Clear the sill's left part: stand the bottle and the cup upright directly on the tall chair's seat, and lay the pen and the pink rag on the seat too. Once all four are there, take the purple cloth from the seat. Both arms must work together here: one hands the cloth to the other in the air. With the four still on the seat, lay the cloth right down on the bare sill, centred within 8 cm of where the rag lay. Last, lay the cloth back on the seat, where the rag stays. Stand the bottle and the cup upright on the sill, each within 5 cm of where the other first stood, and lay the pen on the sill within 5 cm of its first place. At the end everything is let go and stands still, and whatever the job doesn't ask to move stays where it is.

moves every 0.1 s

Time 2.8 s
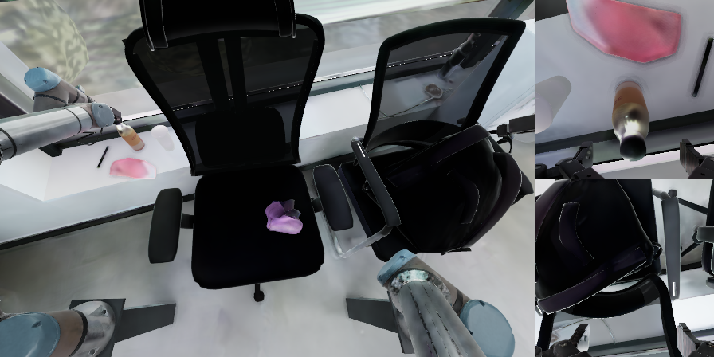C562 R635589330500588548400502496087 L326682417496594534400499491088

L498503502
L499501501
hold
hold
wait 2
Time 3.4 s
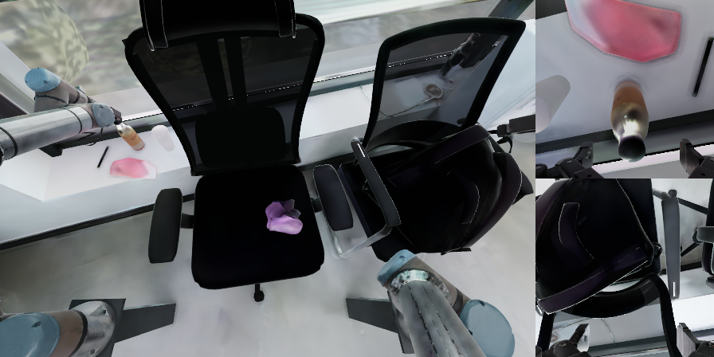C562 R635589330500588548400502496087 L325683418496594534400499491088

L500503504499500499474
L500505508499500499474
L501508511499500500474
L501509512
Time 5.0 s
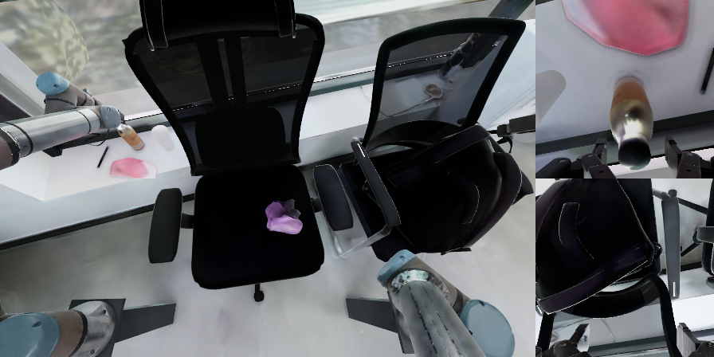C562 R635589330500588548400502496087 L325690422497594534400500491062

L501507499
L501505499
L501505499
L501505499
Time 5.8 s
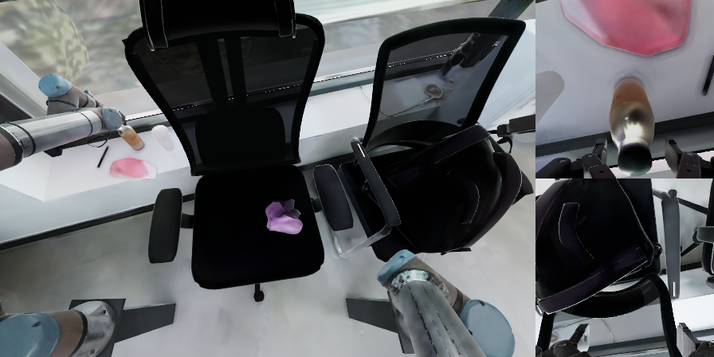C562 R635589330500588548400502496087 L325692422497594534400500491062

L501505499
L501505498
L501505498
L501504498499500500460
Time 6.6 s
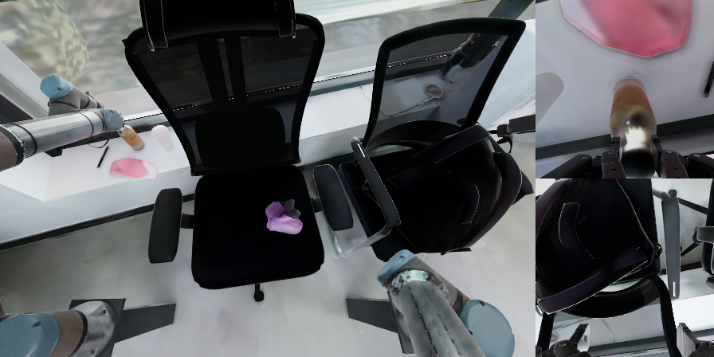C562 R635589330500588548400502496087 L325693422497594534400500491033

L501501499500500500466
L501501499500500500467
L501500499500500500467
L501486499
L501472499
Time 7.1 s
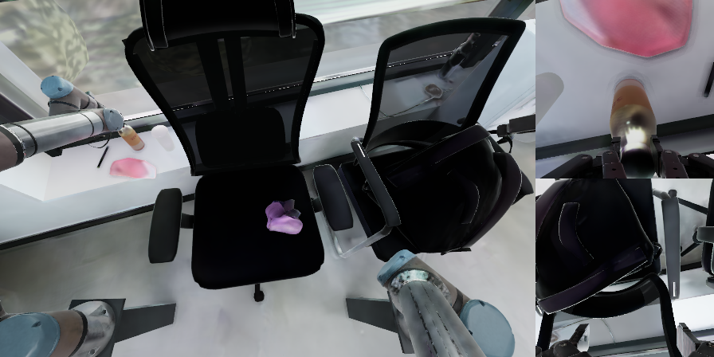C562 R635589330500588548400502496087 L325693422497594534400500491033

L506452494
L511433490
L523427477
L535429465
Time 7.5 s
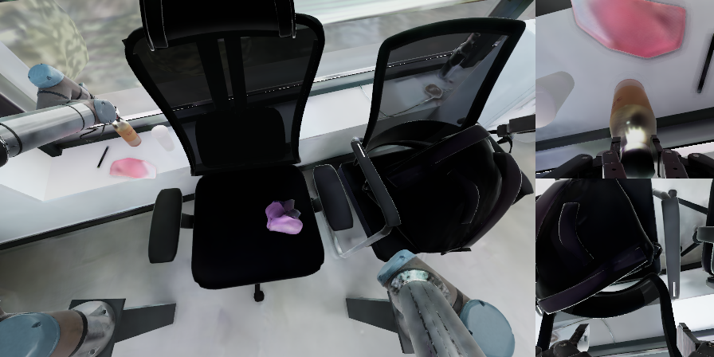C562 R635589330500588548400502496087 L328680419497594533400500491033

L544434454
L536451462
L539453458
L541453456
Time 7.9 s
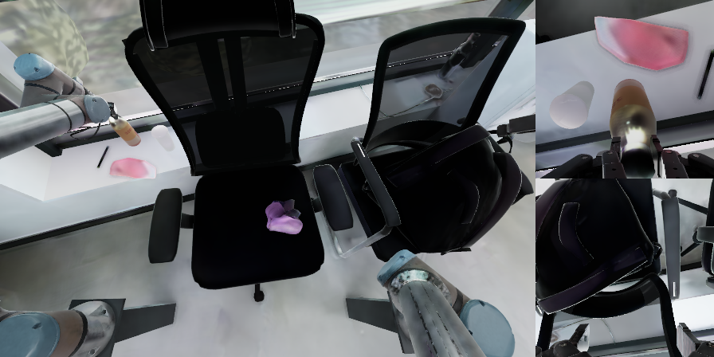C562 R635589330500588548400502496087 L338667410497594533400500491033

L547449451
L551446446
L540457458
L541456456
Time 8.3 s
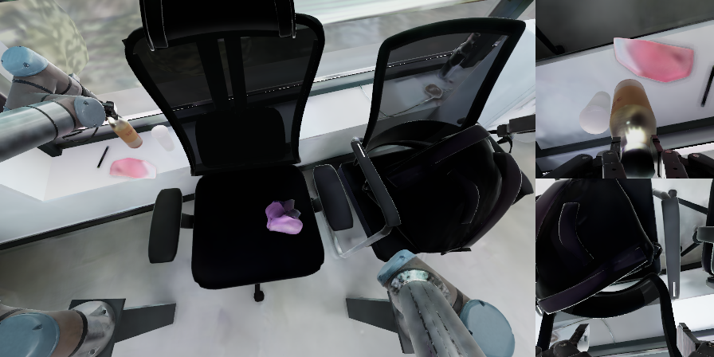C562 R635589330500588548400502496087 L349655398497594533400500491033

L542455455501499500490
L547451450
L551447446
L539458457
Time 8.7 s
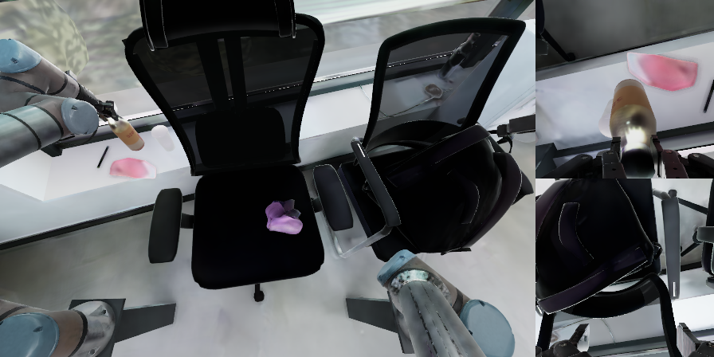C562 R635589330500588548400502496087 L360644387497594534400500490033

L540457456
L542455455
L547451450
L551447446
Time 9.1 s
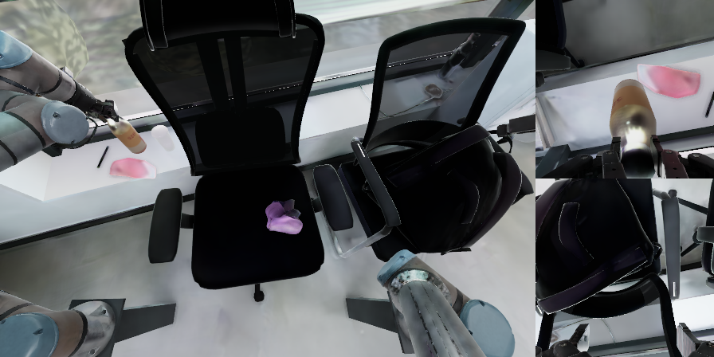C562 R635589330500588548400502496087 L371634376496594534400500490033

L539458457
L540457456
L541456455500499500490
L546451450
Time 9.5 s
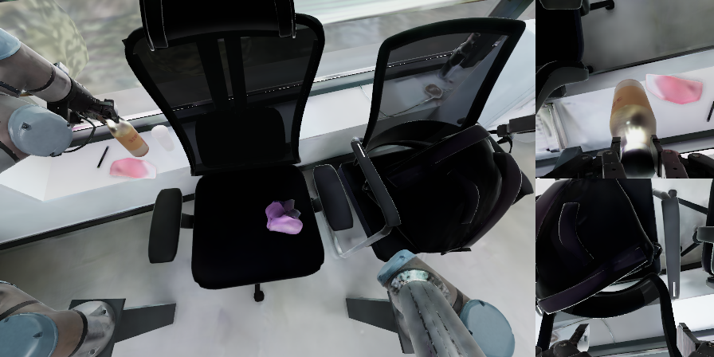C562 R635589330500588548400502496087 L382623365496594534401500490033

L550447446
L539457458
L540455457
L542454455
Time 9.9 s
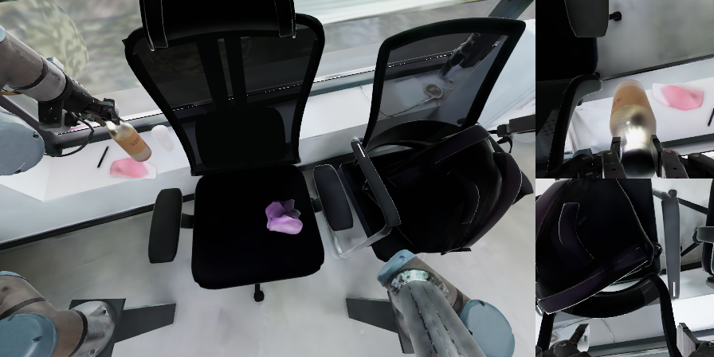C562 R635589330500588548400502496087 L393613354496594533401500489033

L547450451
L551446447
L539457458
L540456457
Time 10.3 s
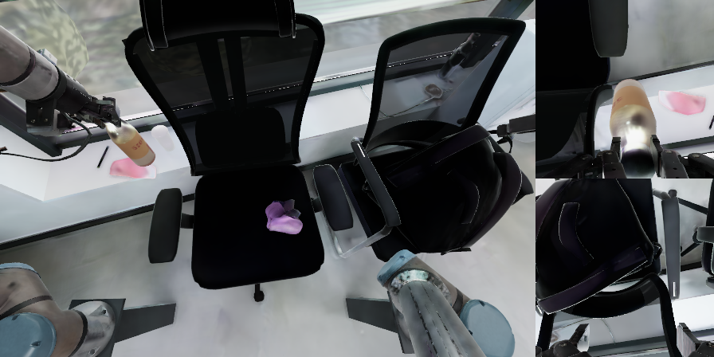C562 R635589330500588548400502496087 L404602343496594533401499489033

L541454455
L546450451
L545451452
L542453454
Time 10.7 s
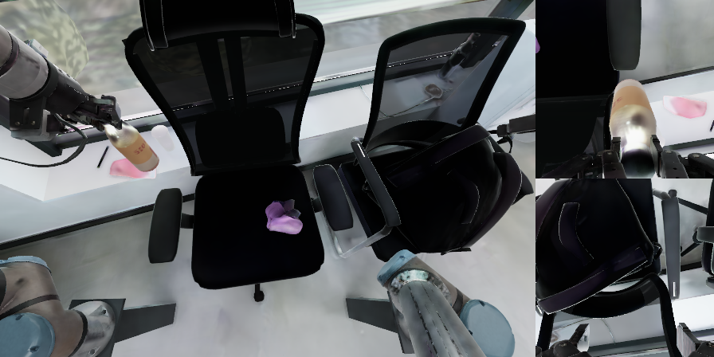C562 R635589330500588548400502496087 L415591332496594534401499489033

L530465466
L519476478
L510486488
L504492494
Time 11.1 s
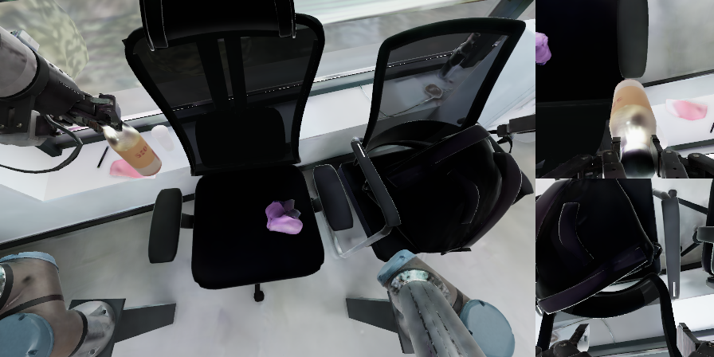C562 R635589330500588548400502496087 L421585325496594534401499489033

L502495497
L500496498
L500497499
hold
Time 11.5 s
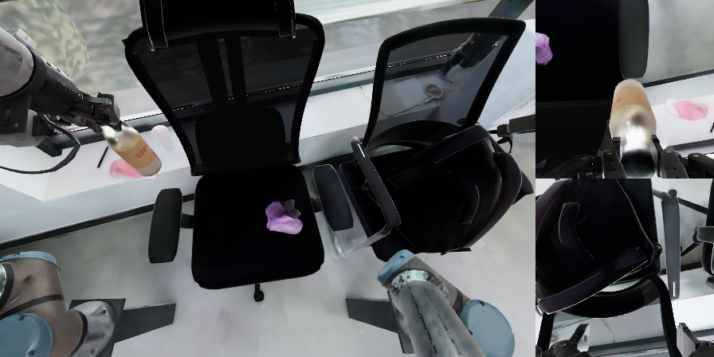C562 R635589330500588548400502496087 L421584325496594534401500489033

hold
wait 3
L503505503
L511516508
L524533517
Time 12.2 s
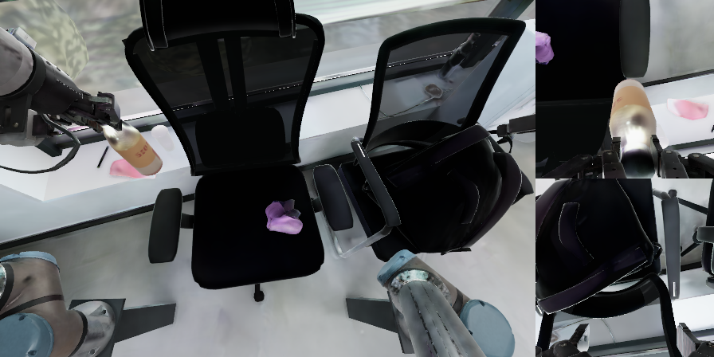C562 R635589330500588548400502496087 L422584325496594534401500489033

L537554525
L549576532
L556597536
L559615537
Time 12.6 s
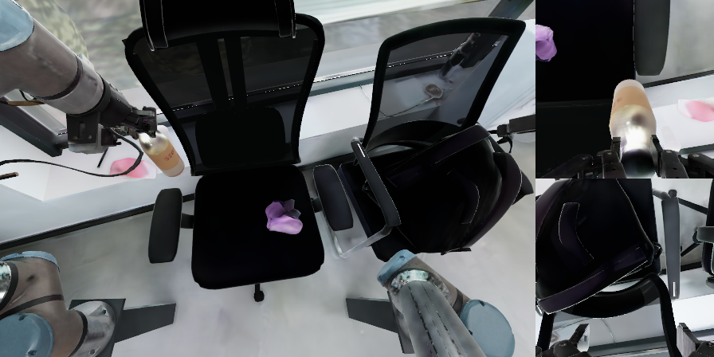C562 R635589330500588548400502496087 L431597331496594534401500489033

L545593528
L542602525
L536609521
L533620518500499500490
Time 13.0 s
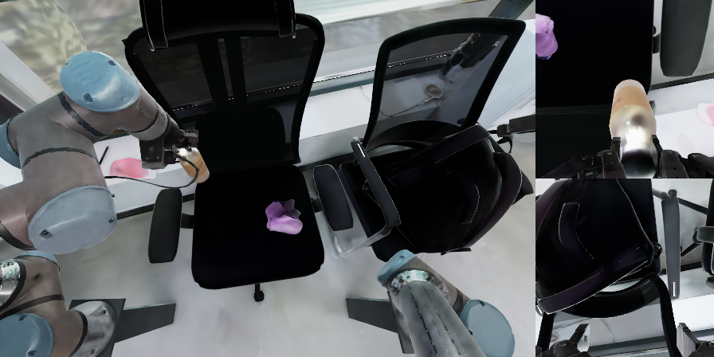C562 R635589330500588548400502496087 L444625340496594534401500489033

L524597512
L518598508
L512593504
L507591501
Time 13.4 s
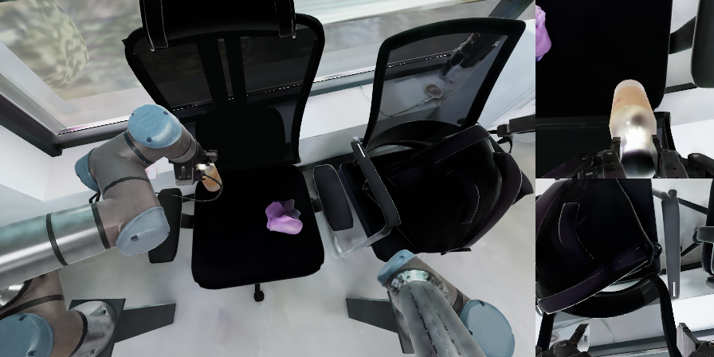C562 R635589330500588548400502496087 L449649342496594534401500488033

L504581499
L501563498
L500542498
L499525498
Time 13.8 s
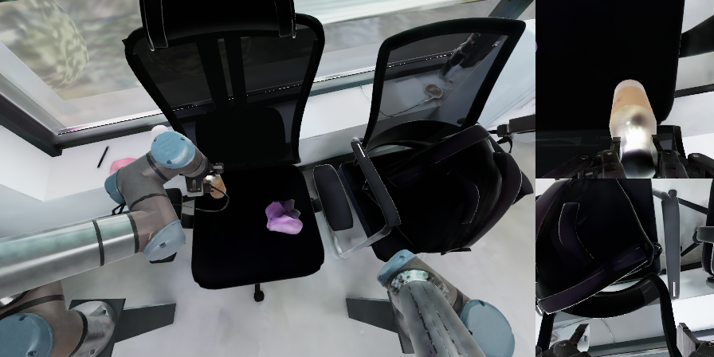C562 R635589330500588548400502496087 L450665342496594534401500488033

L499514498
L499508498
L499505499
L500503499
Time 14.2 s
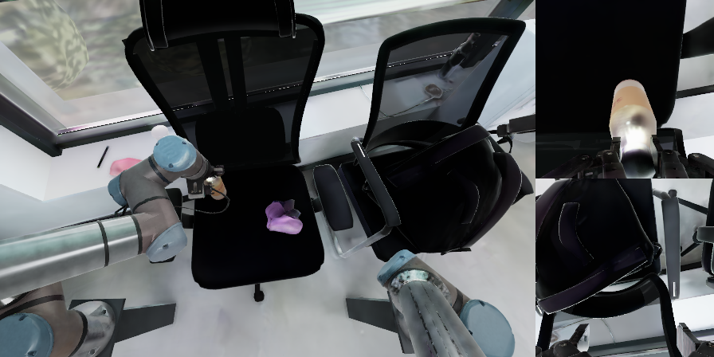C562 R635589330500588548400502496087 L450667342496594534401500488033

L500502499
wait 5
L500501500
L500502500
L500503500
L500504500
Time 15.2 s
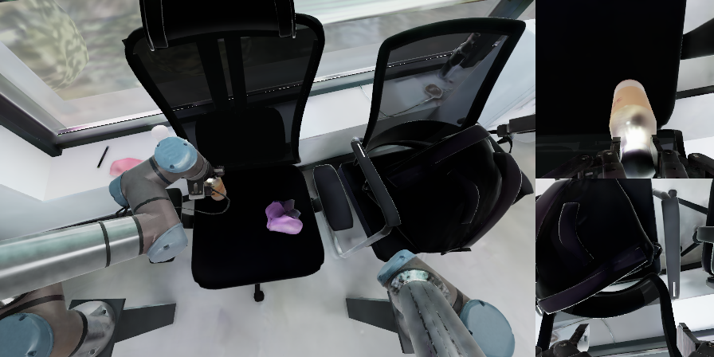C562 R635589330500588548400502496087 L450668342496594534401500488033

L500504500
L500504500
L500504500
L500504501
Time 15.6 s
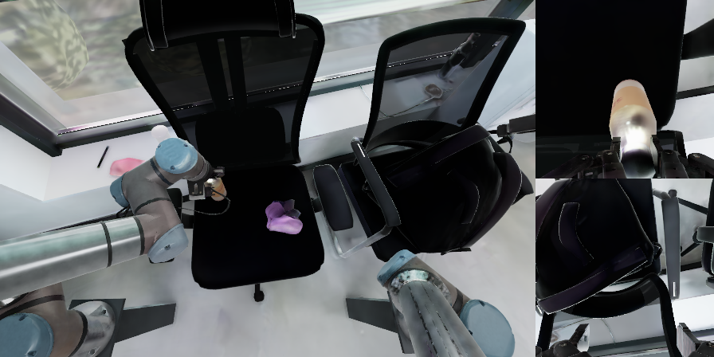C562 R635589330500588548400502496087 L450669342496594534401500488033

L500504501
L500504501
L500504500
L500504500
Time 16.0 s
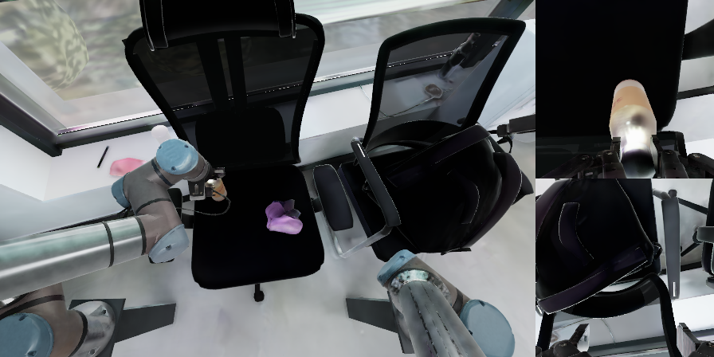C562 R635589330500588548400502496087 L450670342496594534401500488033

L500504500
L500504500
L500500500
hold
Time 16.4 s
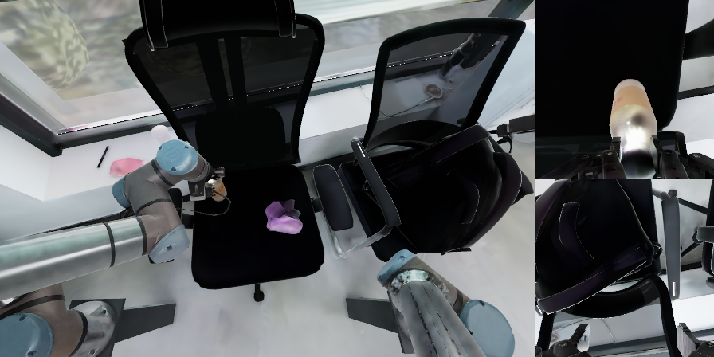C562 R635589330500588548400502496087 L450670342496594534401500488033

hold
hold
L500499500500500500529
L500499500500500500529
L500498500500500500529
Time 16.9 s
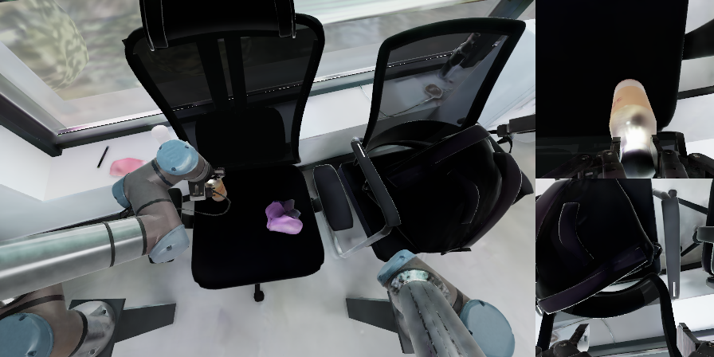C562 R635589330500588548400502496087 L450670342496594534401500488035

L500498500500500500529
L500498500500500500525
L501498500500500500508
L500485500
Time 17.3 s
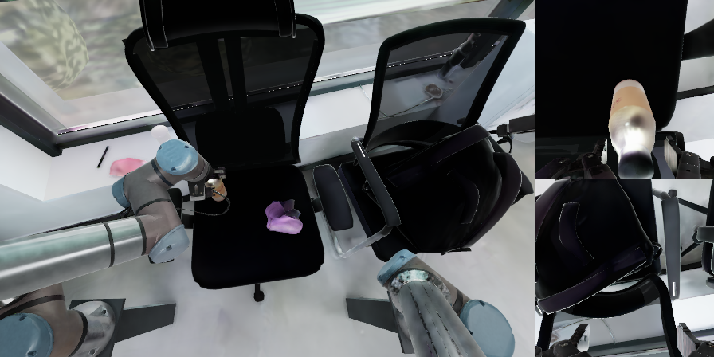C562 R635589330500588548400502496087 L450670342496594534401500488062

L500472500
L487456502
L473445504
L455442507500501500526
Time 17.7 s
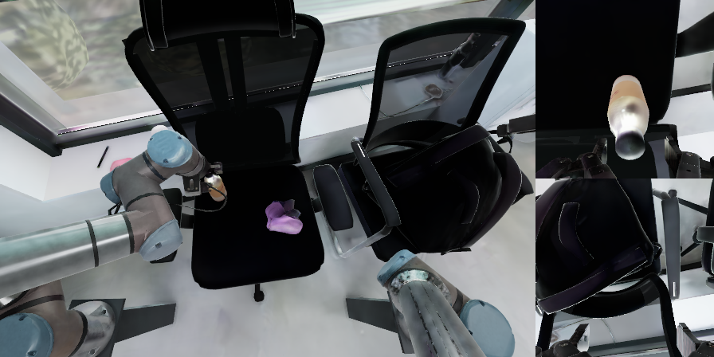C562 R635589330500588548400502496087 L447661342496594534401500488062

L440443509500501500526
L430446510500502500526
L424448511500502500526
L441462508500502500513
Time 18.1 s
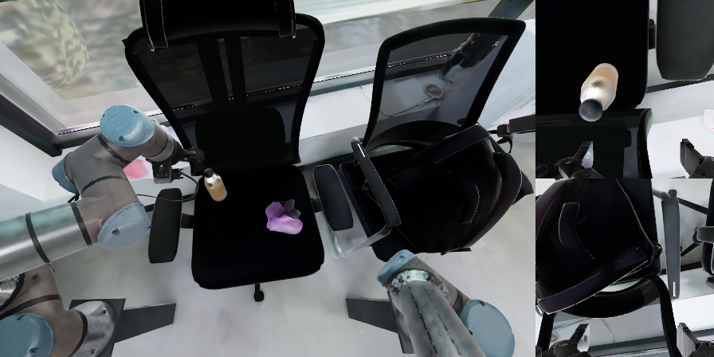C562 R635589330500588548400502496087 L432647345496594535401500490088

L439463508
L437463508
L431459509
L426455511500502500500
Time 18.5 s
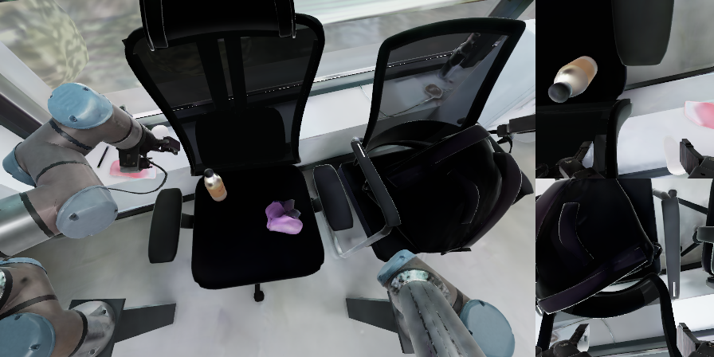C562 R635589330500588548400502496087 L417638347497594535400500491087

L422453511
L440463508
L439463508
L438462508499502500500
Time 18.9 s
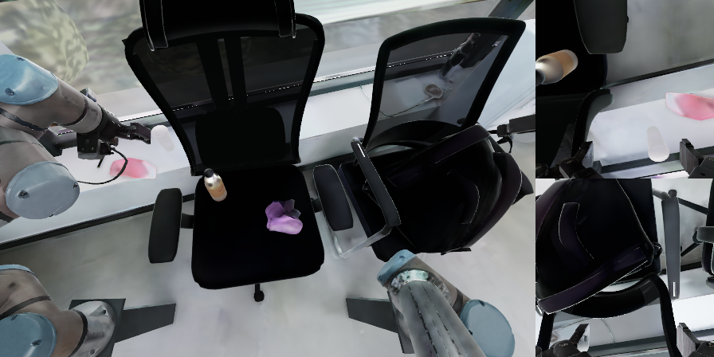C562 R635589330500588548400502496087 L401628349497594535400500492087

L431458510
L426454511
L422452511
L440463508
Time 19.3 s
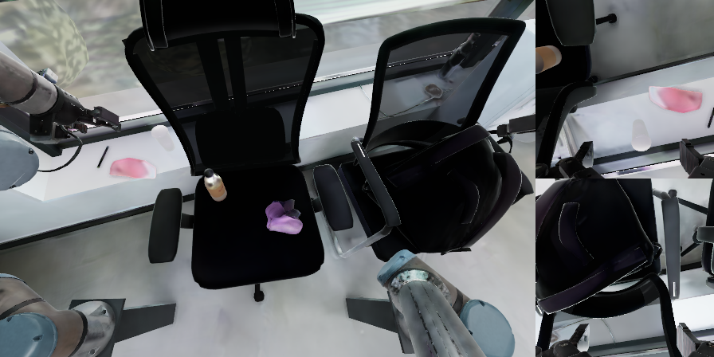C562 R635589330500588548400502496087 L384617352497594534400500493087

L439463508500502500500
L438462508
L431458509
L426455511
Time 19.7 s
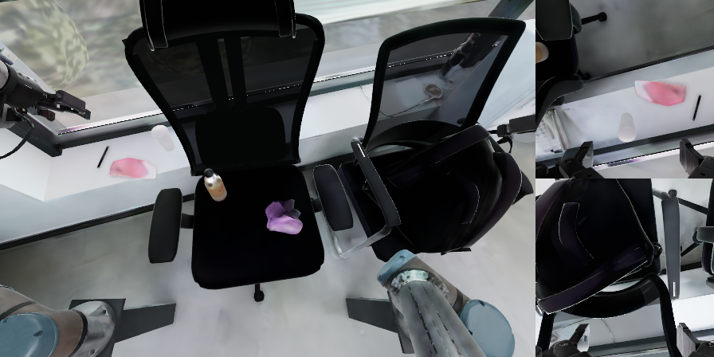C562 R635589330500588548400502496087 L369607354498594534400500495087

L429457510500502500500
L434460509
L452472507
L468482504
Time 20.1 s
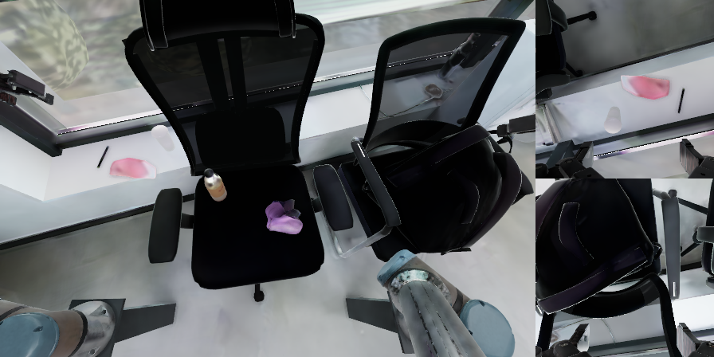C562 R635589330500588548400502496087 L353598356498594534400500496087

L482491503
L491497502
L496499501
L498501501
